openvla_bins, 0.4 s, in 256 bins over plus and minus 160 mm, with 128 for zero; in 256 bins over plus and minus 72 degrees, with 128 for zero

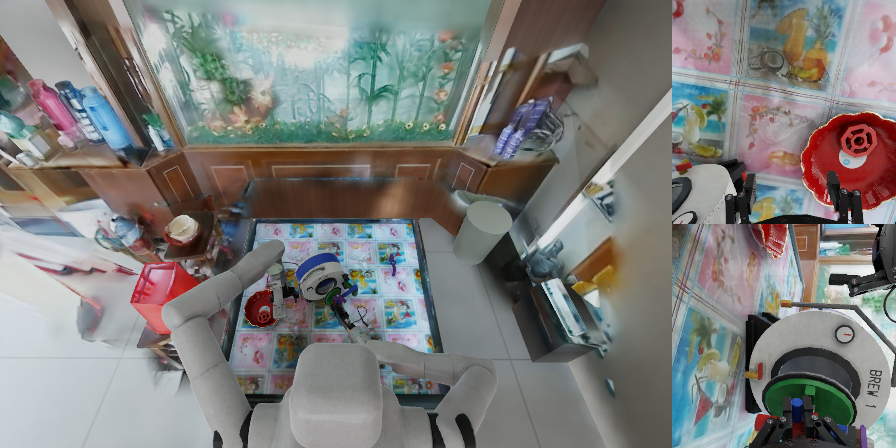R -10 328 1197, -56 -44 70, -16 -77 -61, 10. L -196 297 1185, 5 71 70, -98 16 -10, 69. Camera 1237, 1 -64 -77

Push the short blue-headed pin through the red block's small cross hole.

129 127 129 128 128 127 0 80 148 149 119 120 117 255
